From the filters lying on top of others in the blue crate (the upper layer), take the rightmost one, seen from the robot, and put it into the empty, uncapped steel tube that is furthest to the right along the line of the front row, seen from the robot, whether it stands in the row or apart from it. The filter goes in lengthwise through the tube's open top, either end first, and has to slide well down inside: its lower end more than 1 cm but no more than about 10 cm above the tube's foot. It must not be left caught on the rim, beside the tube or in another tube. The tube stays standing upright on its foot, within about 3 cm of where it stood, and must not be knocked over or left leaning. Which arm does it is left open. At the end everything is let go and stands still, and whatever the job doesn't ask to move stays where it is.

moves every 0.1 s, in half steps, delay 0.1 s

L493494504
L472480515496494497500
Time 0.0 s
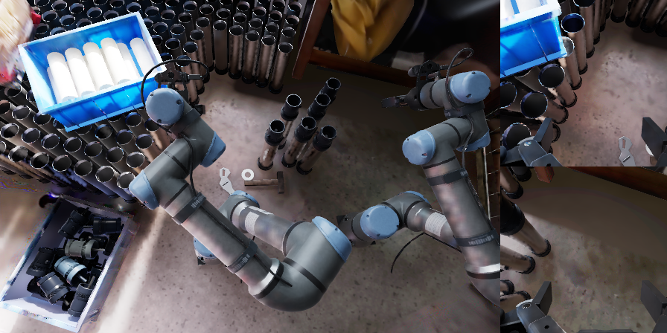C569 R639702393496590543599498513087 L460695373493586550599503510087

L440460535493488495500
L408446557486482492500
L382440576485478493500
L364446593482476492500
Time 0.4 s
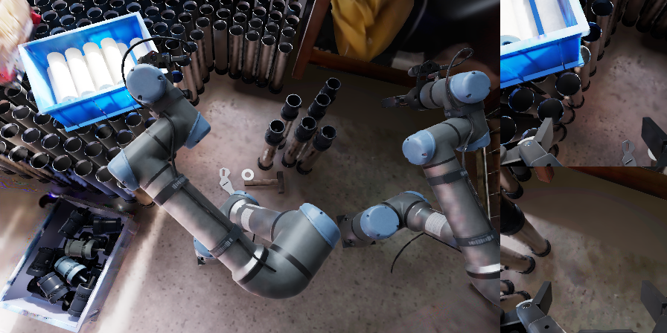C569 R639702393496590543599498513087 L448688380492589545599500517087

L350460605482474492500
L346480614482474492500
L348500615483472493500
L363516609484476495500
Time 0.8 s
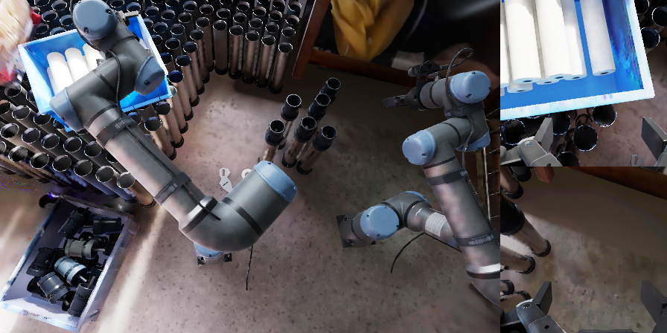C569 R639702393496590543599498513087 L421681399490594533594498533087

L384526596485478497500
L412528573487484498500
L445522546493490499500
L477510520
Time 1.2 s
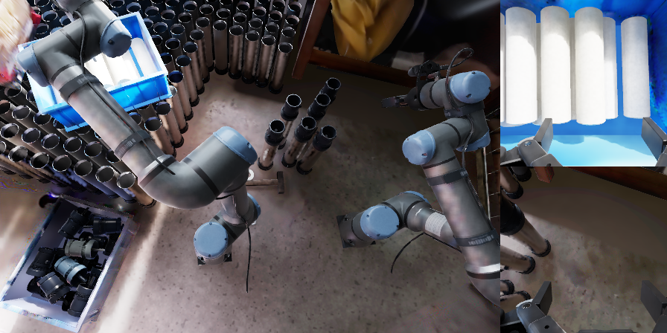C569 R639702393496590543599498513087 L401685415488596524589500545087

L494504506
hold
hold
hold
L502512499500500500474
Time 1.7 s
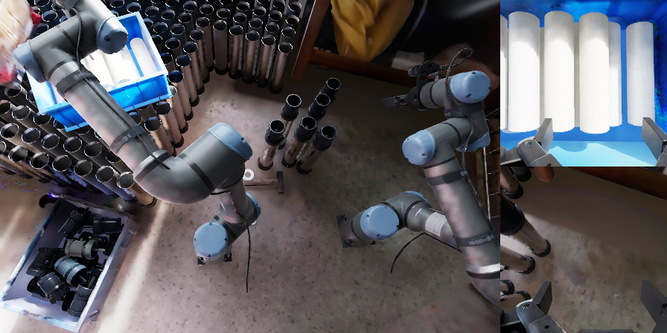C569 R639702393496590543599498513087 L399686416488597523589500546087

L505524497500500500474
L506532494500500500475
L506528494500500500493
L506528494
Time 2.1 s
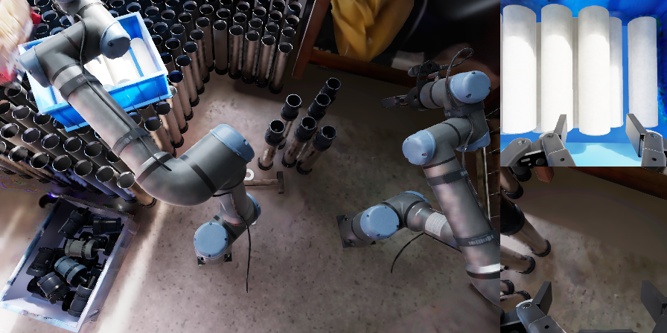C569 R639702393496590543599498513087 L400690416488597523589500546062

L506530494
L506522494
L504522495
L506522494
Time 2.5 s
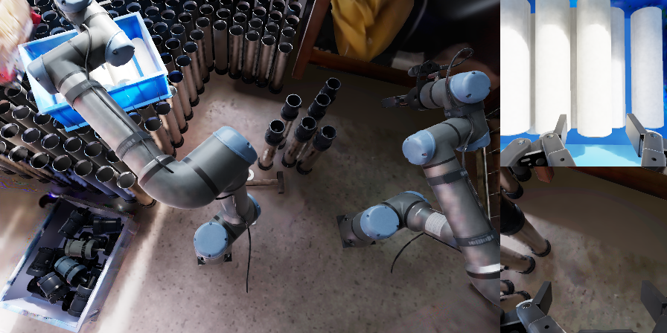C569 R639702393496590543599498513087 L401695415489597523589500546061

L506530494
L505528493
L505528493
L505528493
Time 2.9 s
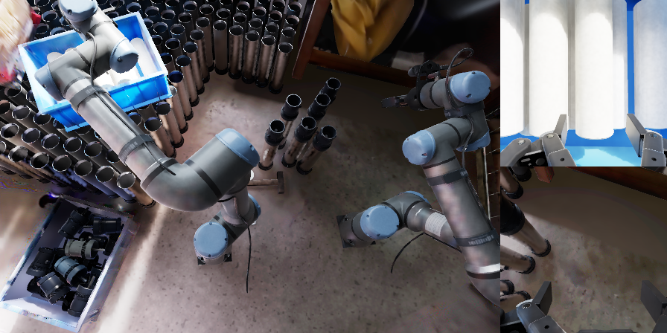C569 R639702393496590543599498513087 L402701414488597523589500546061

L504522495
L501520497
L499518498
L499520498
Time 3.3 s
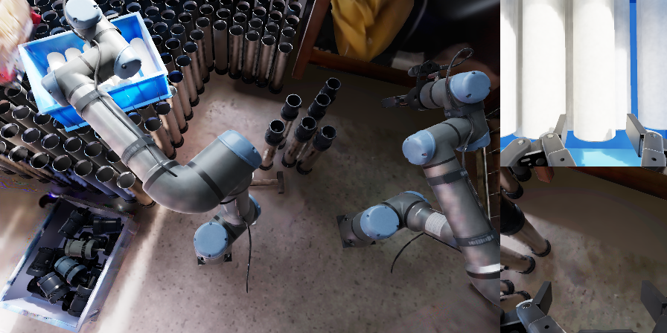C569 R639702393496590543599498513087 L402705414488597523589500546061

L500516500
L500514500
L500514500
L501514497
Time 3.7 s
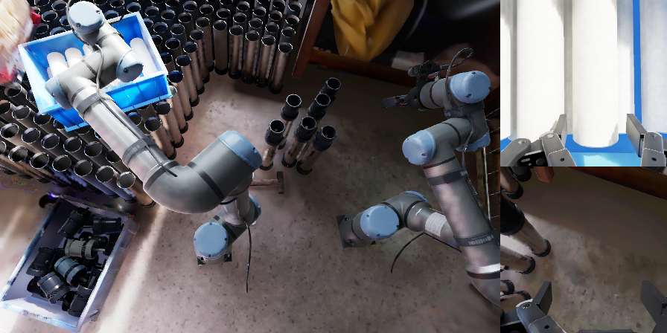C569 R639702393496590543599498513087 L402709414488597523589500546061

L501510497
L501508497
L500508500
L500508500
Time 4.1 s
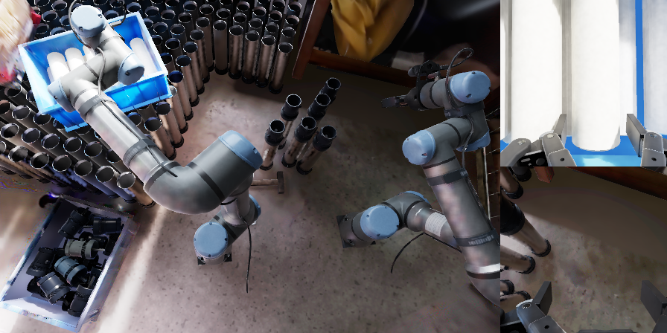C569 R639702393496590543599498513087 L402711413488597523589500546061

L500506500
L500506500
L500506500
L500506500
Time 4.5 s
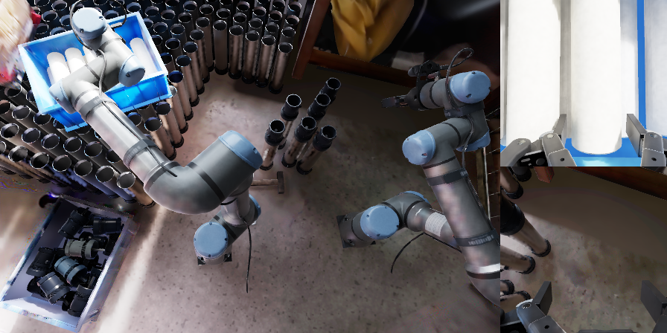C569 R639702393496590543599498513087 L402712413488597523589500546061

L499506498
L499504498
L500504500
L500504500
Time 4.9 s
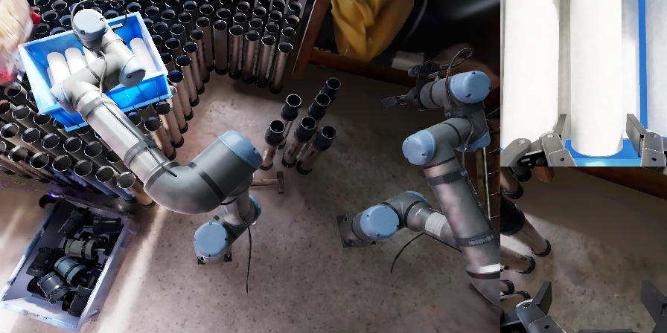C569 R639702393496590543599498513087 L402714413488597523589500546061

L500506500
L499506498
L499506498
L500504500
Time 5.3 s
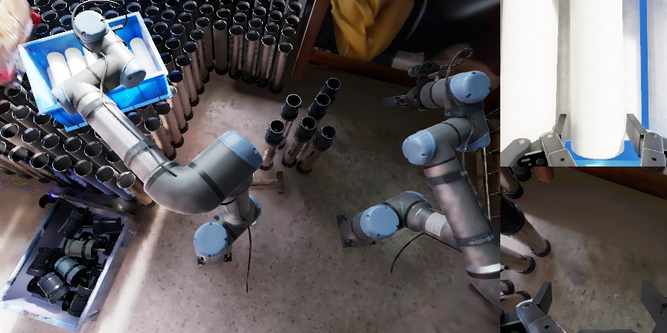C569 R639702393496590543599498513087 L402715413488597523589500546061

L500504500
L500502500
hold
hold
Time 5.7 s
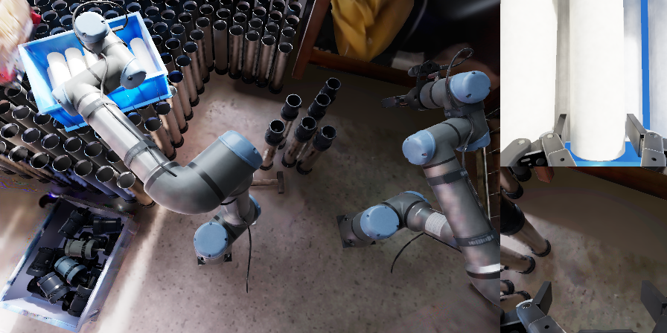C569 R639702393496590543599498513087 L402715413488597523589500546061

hold
hold
L500500500500502500460
L500500500500502500460
L500500500500502500460
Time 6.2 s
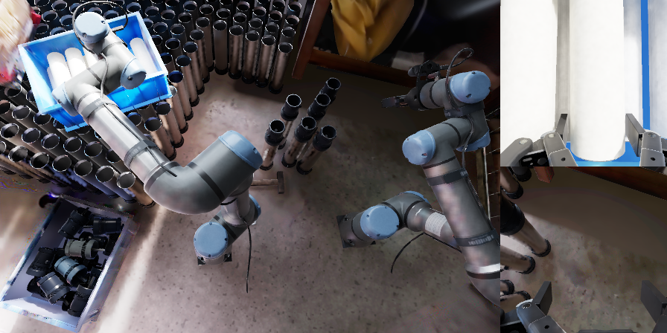C569 R639702393496590543599498513087 L402715414488597523589500545056

L499500498500500500460
L499500498500500500460
L499500498500500500460
hold
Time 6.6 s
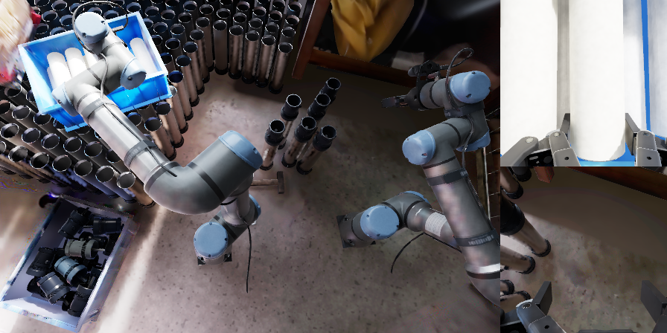C569 R639702393496590543599498513087 L402715413488597523589500545052

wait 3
L500488500
L500476500
L500466500
L500466500
L500466500
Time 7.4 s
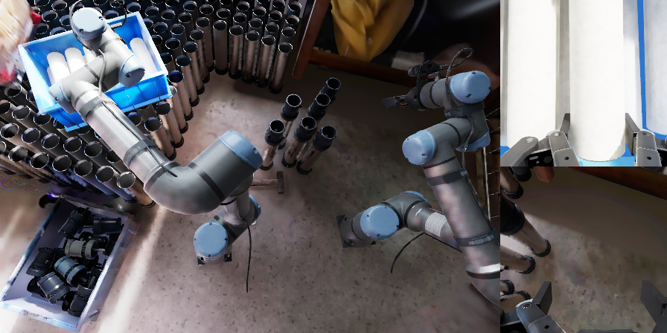C569 R639702393496590543599498513087 L402712413489597523589500545052

L499476503
L499476503
L499476503
L500468500
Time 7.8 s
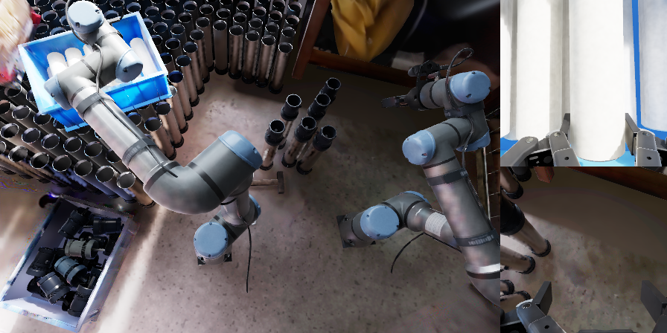C569 R639702393496590543599498513087 L402707413488597523589500545052

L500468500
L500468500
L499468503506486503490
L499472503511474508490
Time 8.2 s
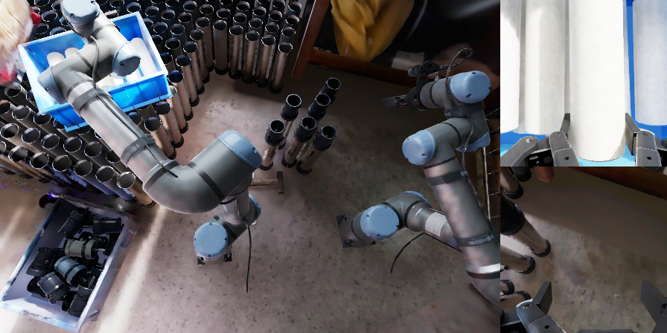C569 R639702393496590543599498513087 L402701413488597523589500546051

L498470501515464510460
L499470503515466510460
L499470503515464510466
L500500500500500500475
